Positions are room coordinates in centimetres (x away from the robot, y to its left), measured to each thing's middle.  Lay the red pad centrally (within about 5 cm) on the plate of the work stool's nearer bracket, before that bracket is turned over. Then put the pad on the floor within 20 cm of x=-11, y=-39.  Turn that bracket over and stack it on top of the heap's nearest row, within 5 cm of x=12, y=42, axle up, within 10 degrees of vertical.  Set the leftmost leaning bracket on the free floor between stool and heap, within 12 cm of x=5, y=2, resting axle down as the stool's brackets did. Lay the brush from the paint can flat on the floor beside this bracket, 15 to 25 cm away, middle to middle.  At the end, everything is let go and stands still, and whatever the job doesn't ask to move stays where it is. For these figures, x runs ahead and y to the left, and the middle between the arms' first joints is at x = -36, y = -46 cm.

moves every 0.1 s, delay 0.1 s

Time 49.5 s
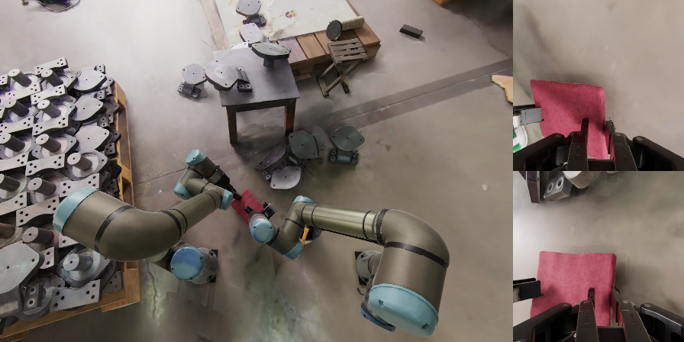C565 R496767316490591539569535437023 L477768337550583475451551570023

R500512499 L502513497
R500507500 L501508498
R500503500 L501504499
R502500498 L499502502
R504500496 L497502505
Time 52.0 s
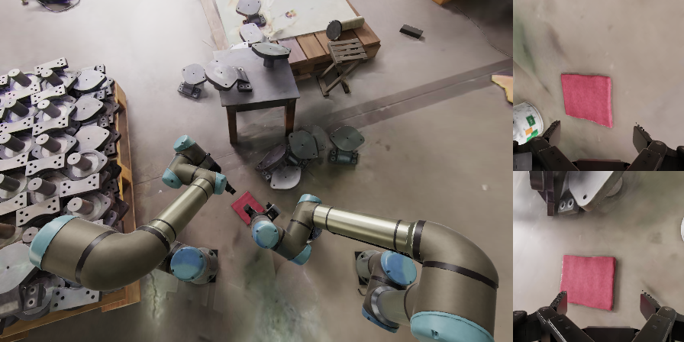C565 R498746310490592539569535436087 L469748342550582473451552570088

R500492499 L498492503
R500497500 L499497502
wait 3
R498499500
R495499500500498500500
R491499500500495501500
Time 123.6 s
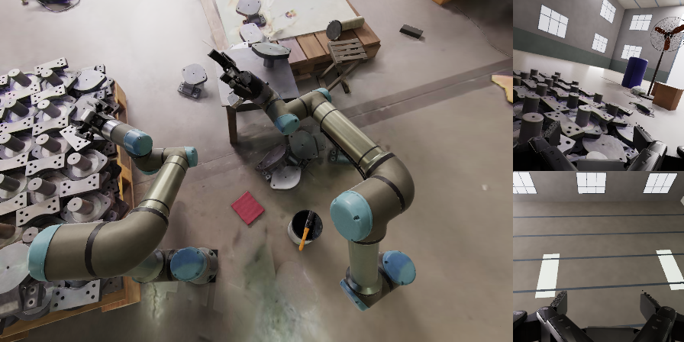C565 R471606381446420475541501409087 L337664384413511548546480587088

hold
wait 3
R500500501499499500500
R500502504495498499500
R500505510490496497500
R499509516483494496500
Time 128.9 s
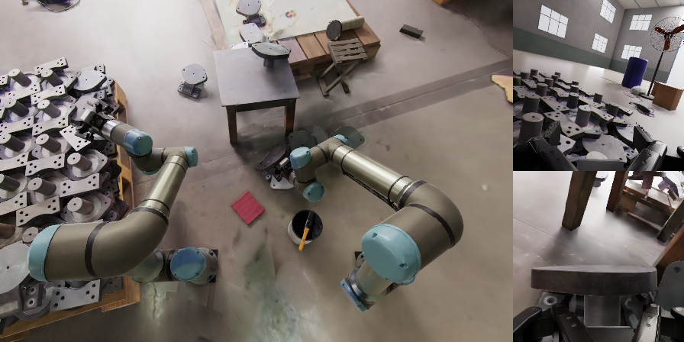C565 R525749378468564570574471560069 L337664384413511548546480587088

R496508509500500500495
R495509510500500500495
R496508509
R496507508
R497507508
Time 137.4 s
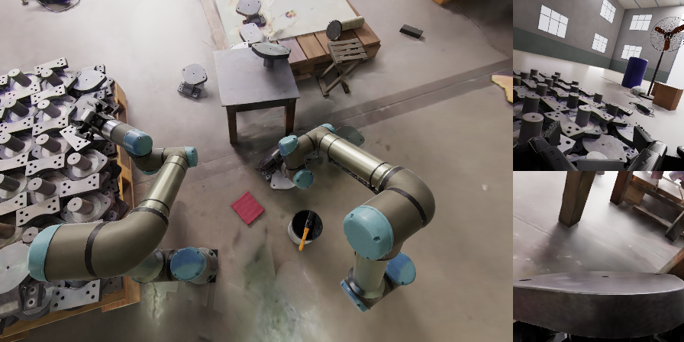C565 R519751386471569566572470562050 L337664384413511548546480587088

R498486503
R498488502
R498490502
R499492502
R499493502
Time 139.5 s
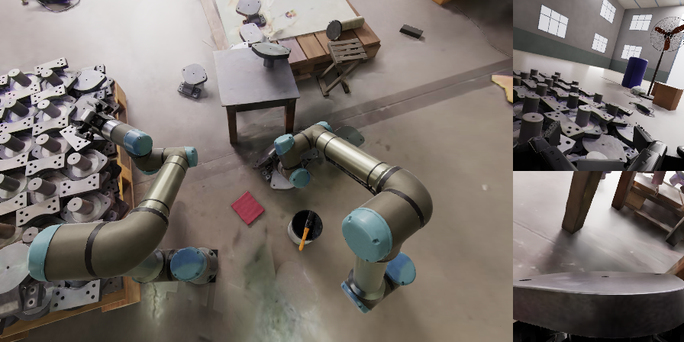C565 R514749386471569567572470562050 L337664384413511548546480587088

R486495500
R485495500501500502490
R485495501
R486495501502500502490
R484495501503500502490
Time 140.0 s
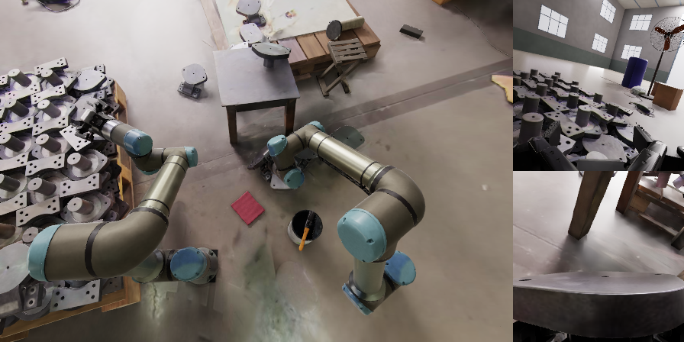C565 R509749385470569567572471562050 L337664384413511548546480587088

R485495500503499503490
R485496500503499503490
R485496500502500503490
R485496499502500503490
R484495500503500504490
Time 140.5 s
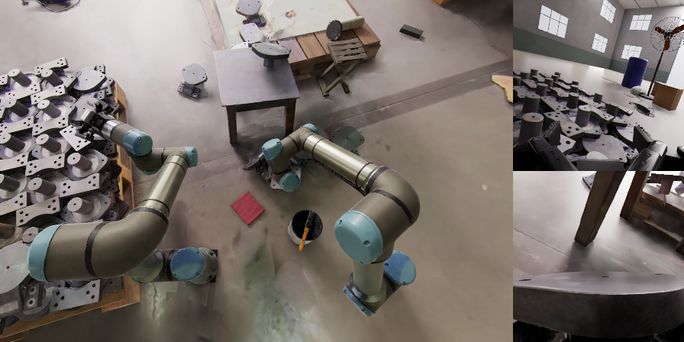C565 R502749384468566568573472562050 L337664384413511548546480587088

R484496500503500504490
R485497499503500503490
R486498499503500503490
R484496500504500504490
R485497499503500504490
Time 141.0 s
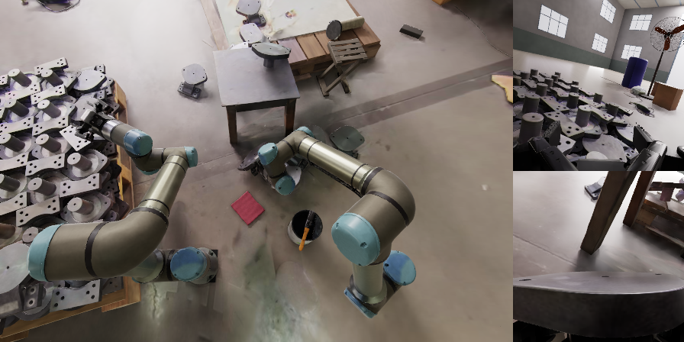C565 R496749384465561571574473561050 L337664384413511548546480587088

R486497498502500503490
R486497499503500503490
R485497499503499504490
R484495500503499504490
R485497499503500504490
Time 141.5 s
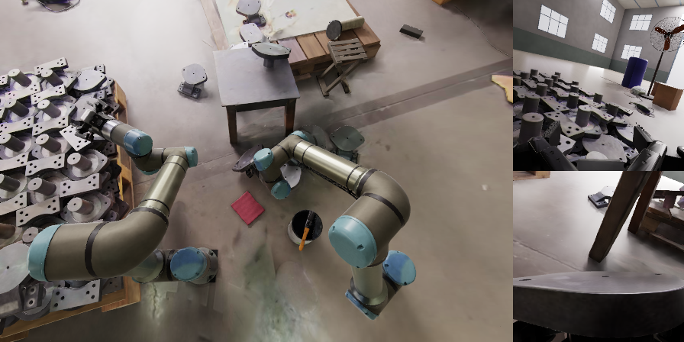C565 R491750382462558572575474561050 L337664384413511548546480587088

R484496499503500504490
R484495500504500504490
R485497500503500504490
R485497499503500504490
R485496500503500504490
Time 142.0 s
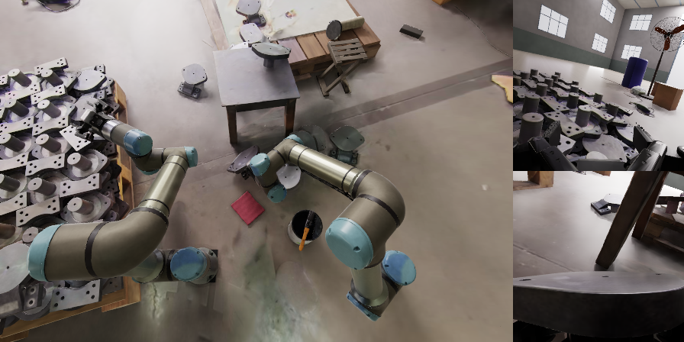C565 R484751381459554573576476560050 L337664384413511548546480587088

R484495500503500504490
R484496500503499504490
R483494500503500504490
R483495500503500504490
R484496499503500504490
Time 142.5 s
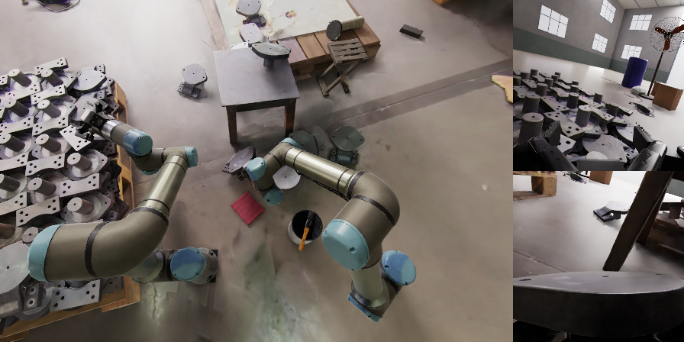C565 R478752380456550575577477560050 L337664384413511548546480587088

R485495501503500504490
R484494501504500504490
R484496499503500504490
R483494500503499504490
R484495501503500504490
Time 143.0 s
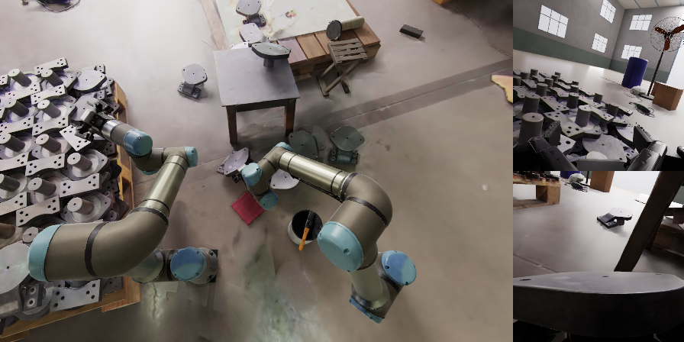C565 R473752378454545576577479560050 L337664384413511548546480587088

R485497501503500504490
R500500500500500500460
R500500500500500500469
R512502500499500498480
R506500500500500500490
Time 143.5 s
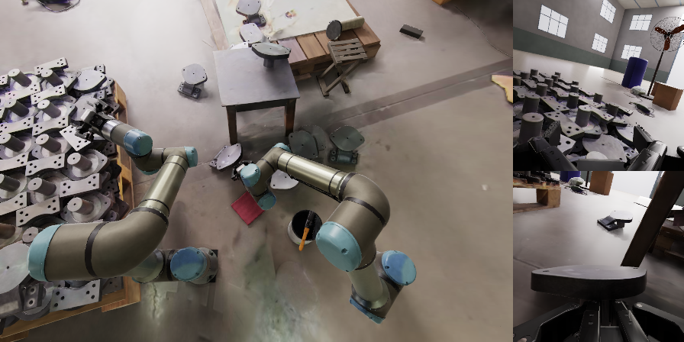C565 R472754379454545576578479560000 L337664384413511548546480587088

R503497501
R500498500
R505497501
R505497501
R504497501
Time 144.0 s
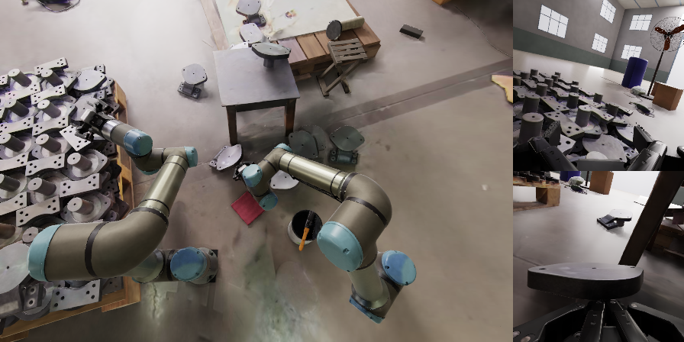C565 R474754379453545576577479560000 L337664384413511548546480587088

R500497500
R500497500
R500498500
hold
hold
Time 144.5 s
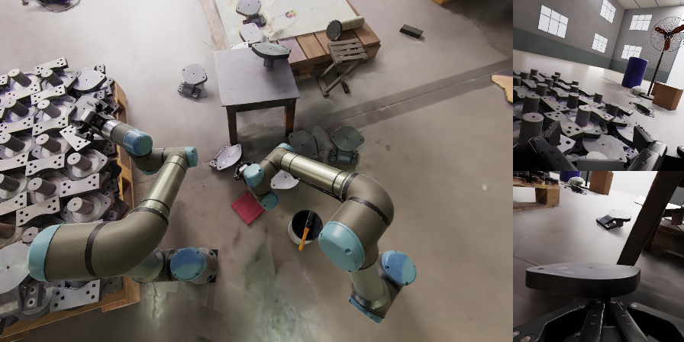C565 R474753379453545576578479560000 L337664384413511548546480587088

hold
R500501500501500501500
R501502499
R502504498502500503500
R503506498503500504500
R503508497503500505500
R503507498503500505500
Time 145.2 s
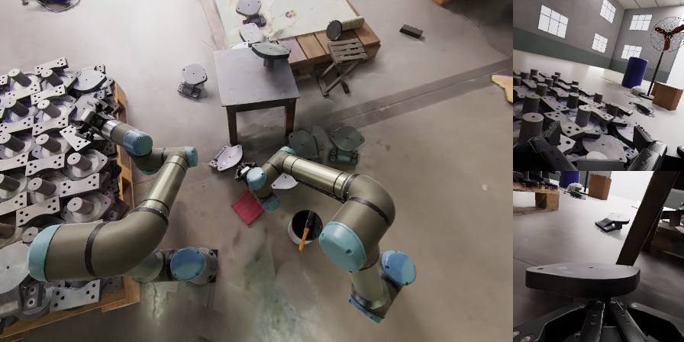C565 R475755378452540578579481559000 L337664384413511548546480587088

R503508497503500505500
R503508497504499505500
R502507498503500505500
R502507498503500504500
R501506499502500504500
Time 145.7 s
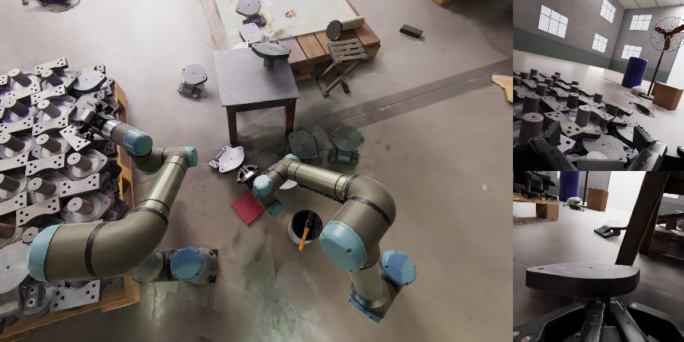C565 R476757377449532580580484558000 L337664384413511548546480587088

R502508498502500503500
R500506499
R500506499
R500506499
R500506499
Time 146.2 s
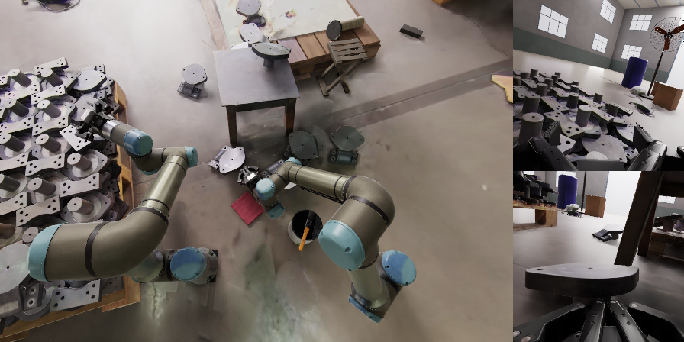C565 R477759377448529581581485557000 L337664384413511548546480587088

R499506499
R499507499
R498508498501499501517
R498509497501500501517
R498509496501500501517
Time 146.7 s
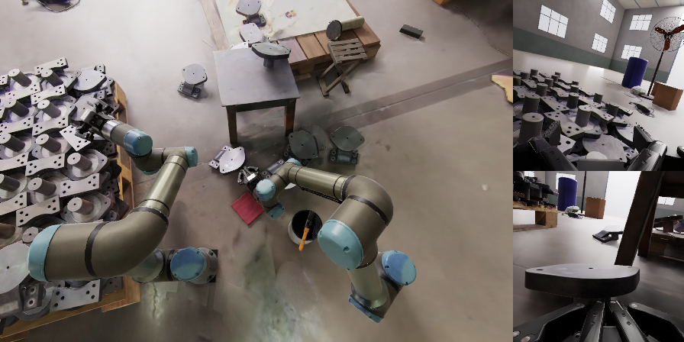C565 R476760377447526581581486557012 L337664384413511548546480587088

R499509496500500501505
R499509496
R499510495500500500500
R499511495
R500510496
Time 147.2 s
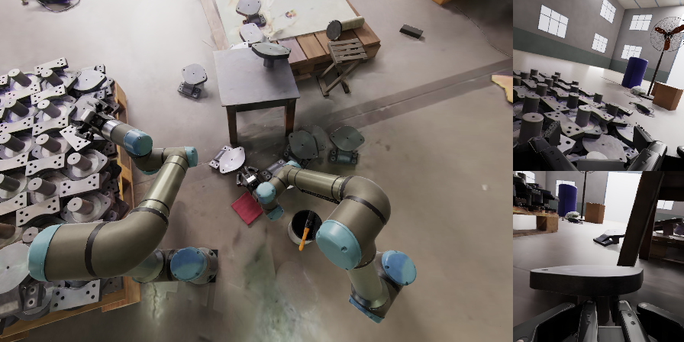C565 R475761376447523582581487556017 L337664384413511548546480587088

R501510496499500500535
R500508497500500501535
R500509496500500501534
R499509496500500500522
R500510495500500500510
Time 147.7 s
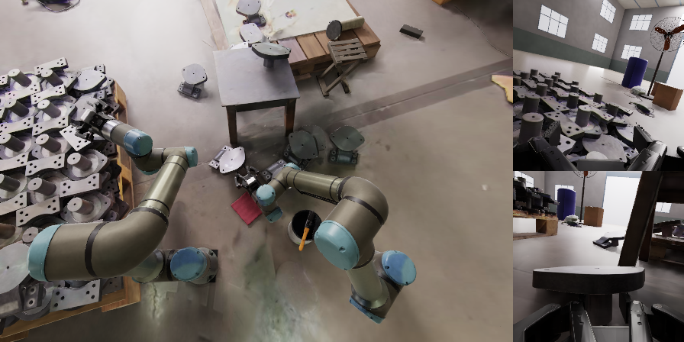C565 R475761376447521582582488556052 L337664384413511548546480587088

R500510496
R500510496500500500500
R499510496
R499509496500500501500
R501509496499500500518
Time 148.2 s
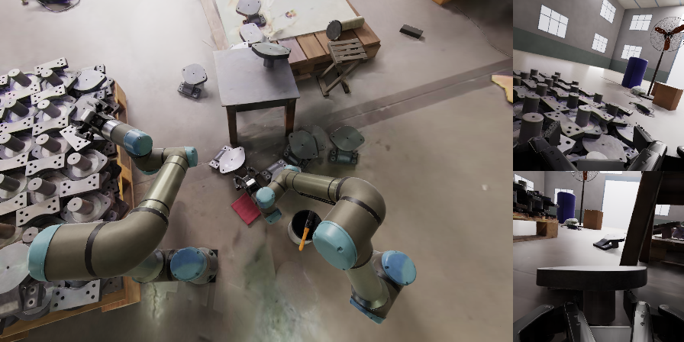C565 R474762375447518583582488556052 L337664384413511548546480587088

R502508497499500500518
R502508497498500498518
R501507498499500499506
R501507498
R500505499
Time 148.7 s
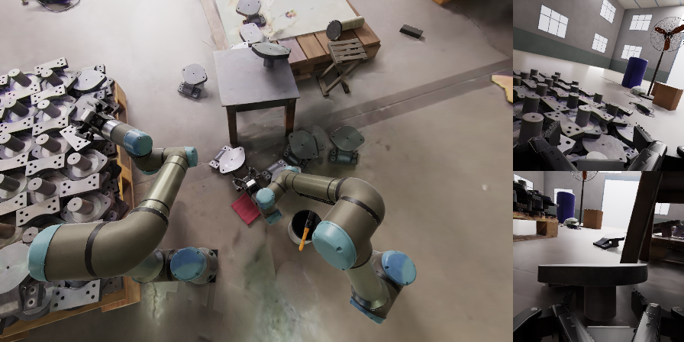C565 R474763375447518583582489556070 L337664384413511548546480587088

R501504499
R500503499
hold
hold
hold
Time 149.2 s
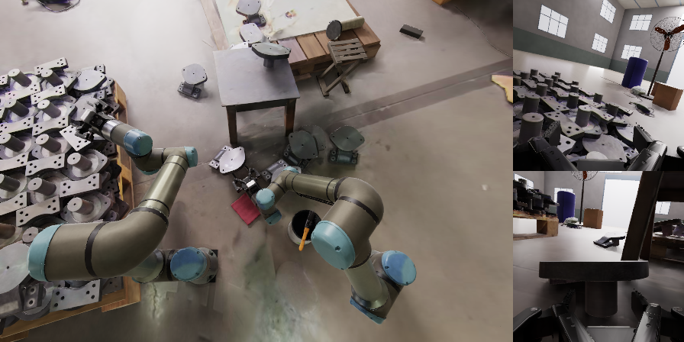C565 R474764374447519582582489556070 L337664384413511548546480587088

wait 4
R499498500501502499500
R497498501501504499500
R497498500501503499500
R497500500501505499500
R497500500502506498500
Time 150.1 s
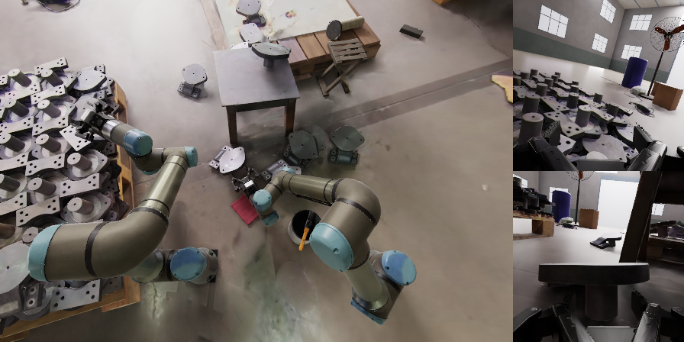C565 R474763374451518585584487552070 L337664384413511548546480587088

R496501500502508498500
R498501501502506498500
R498501501501505499500
R498500501501504499500
R498500501501504499500
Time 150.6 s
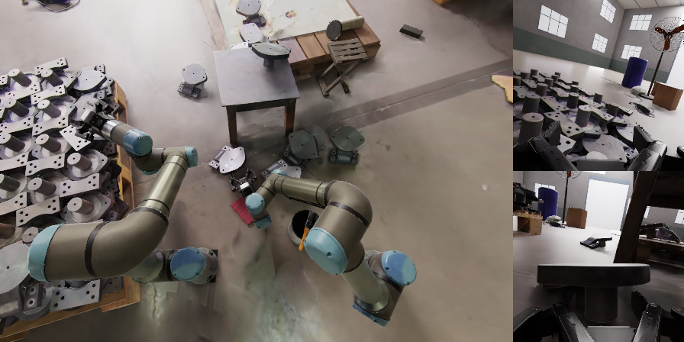C565 R472763375460517590589484543070 L337664384413511548546480587088

R498501501501504499500
R498501501501504499500
R498501501501504499500
R498500501501504499500
R498501502501503499500
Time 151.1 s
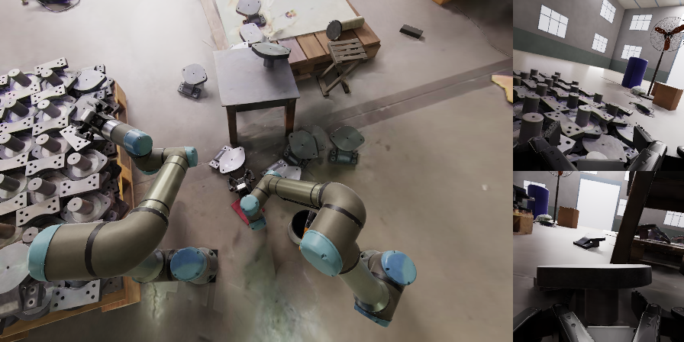C565 R471763376466516593591482537070 L337664384413511548546480587088

R498500502500503500500
R499501502
R499500502500502500500
hold
hold
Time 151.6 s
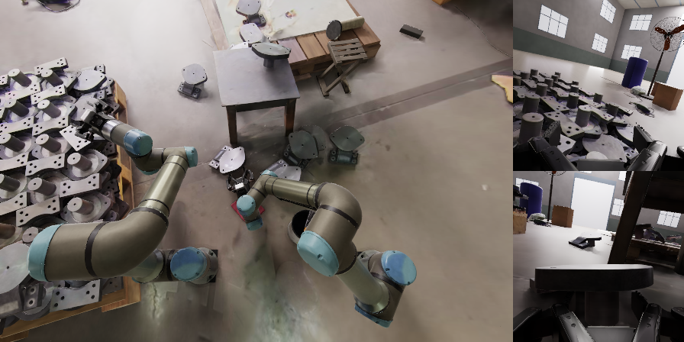C565 R471763377469515594593482533070 L337664384413511548546480587088

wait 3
R498501505
R496502511
R495503515
R496502513
R496502511
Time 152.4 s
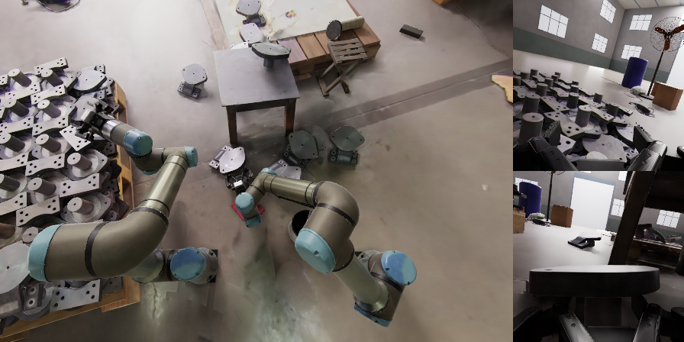C565 R469764380469515594592481533070 L337664384413511548546480587088

R497501511
R497502510
R498501509
R498501508
R499501508
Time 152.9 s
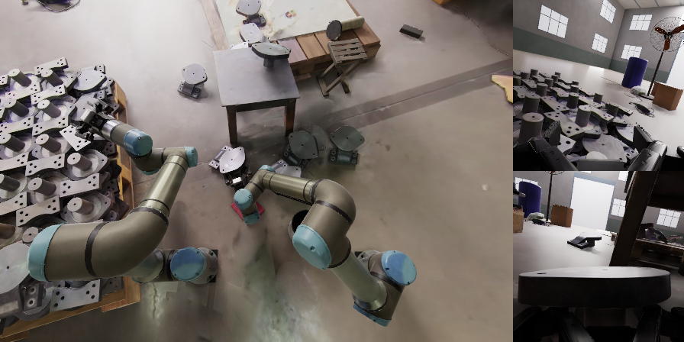C565 R468765384469515594592481533070 L337664384413511548546480587088

R498501507
R499501505
R499500505500500499489
R500500505500500499489
R499500505500500500490
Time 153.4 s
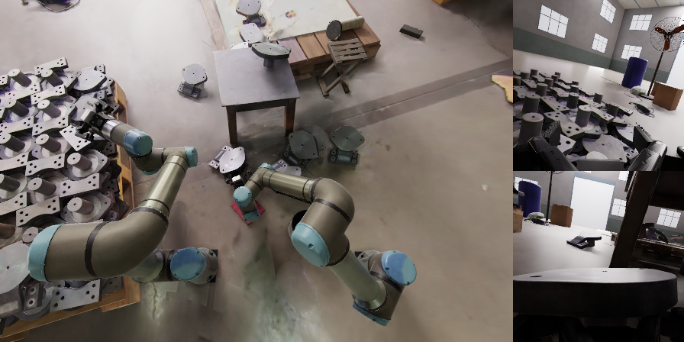C565 R467765387469516594592481534060 L337664384413511548546480587088

R499501505
R499501504
R499500505
R499500504
R499500504
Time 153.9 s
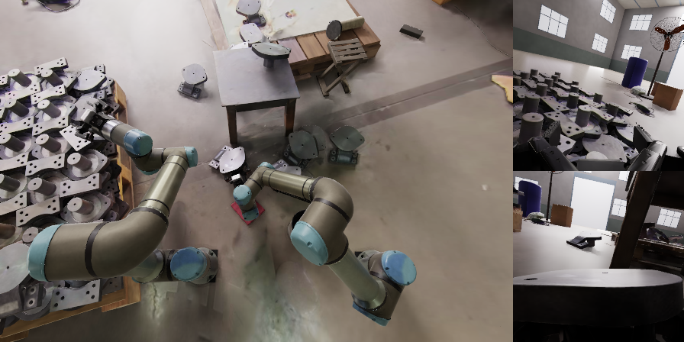C565 R466765388469516594592481534059 L337664384413511548546480587088

R500501502
R500500503500500500495
R500500503
R500500504
R500501503
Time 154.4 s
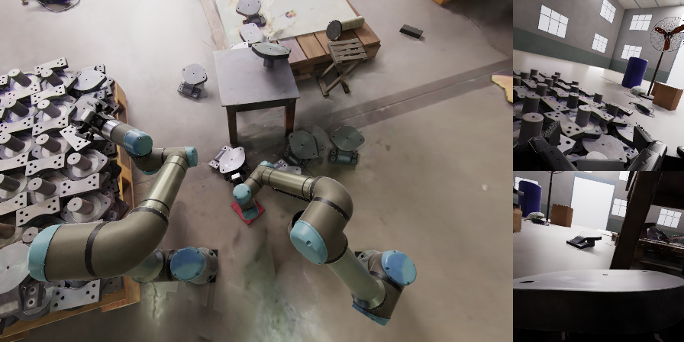C565 R466765389469516594592481534054 L337664384413511548546480587088

R500501503
R499500501
R500499501
R500498501
R500498501
R500497501
R499496501
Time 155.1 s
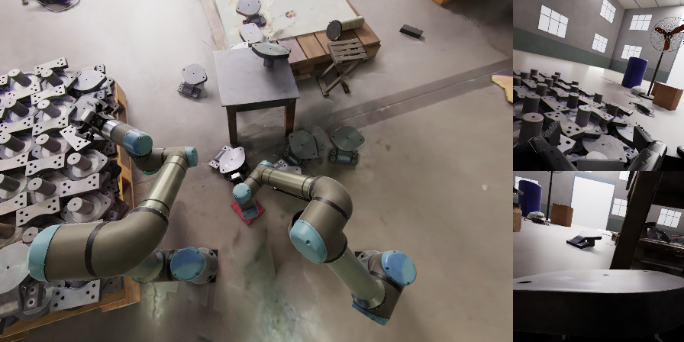C565 R466765390469516594592481534054 L337664384413511548546480587088

R499496501
R499496501
R500497501
R500497501
R500497501
R500497501
R500497501
R500497501
R500497501
R499498501
R499498501
R499498501
R499498501
R499497501501500500460
R499498501501500500460
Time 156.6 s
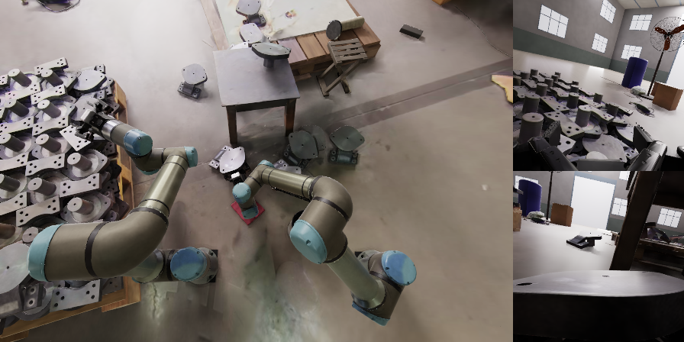C565 R466765390469516594592481534054 L337664384413511548546480587088

R499498501501500500460
R499498500500500501460
R499498500500500501460
R499498500500500501460
hold
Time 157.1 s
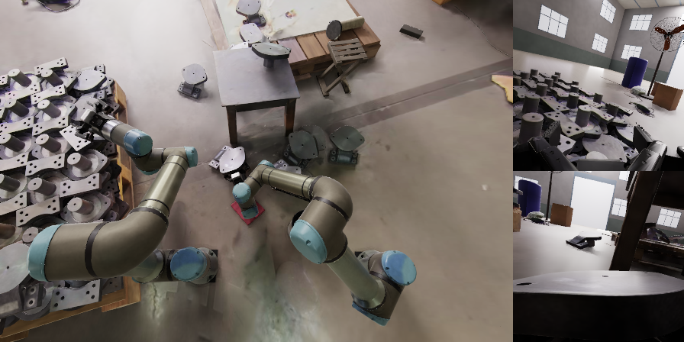C565 R466765390469516594592481534050 L337664384413511548546480587088

hold
hold
R499498500
hold
hold
R499498500
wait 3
R499498500
R499498500
R499498500
hold
hold
R499498500
R499498500
R499498500
R499497501
R499497501
R499496501
R499496501
R499495501
R499495501
R498494501501500502490
R498493501
R498493502
R500500500500500500490
